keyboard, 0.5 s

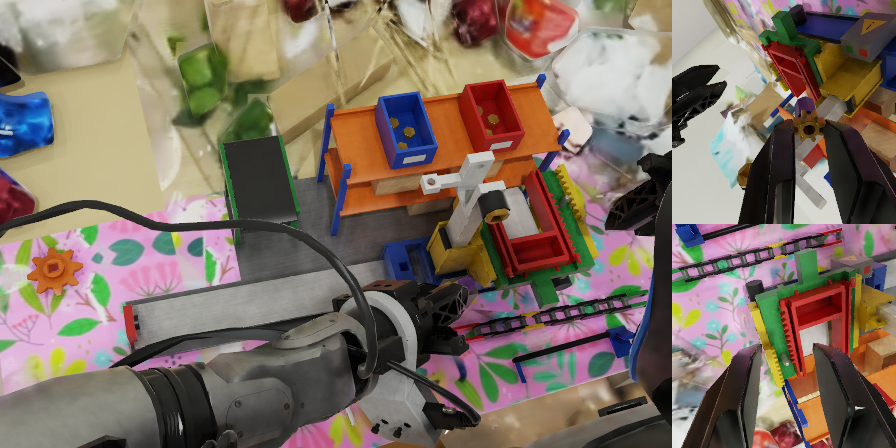R 303 555 291, -29 96 2, -96 -29 -5, 29. L 145 564 226, 68 50 54, -70 67 25, 17. Camera 715, 9 89 45, 100 -10 0

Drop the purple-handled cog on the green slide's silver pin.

R> a26 r2 s9 k2 q7 j4 L> a5 r6 s3 i4 q1 l6 x14
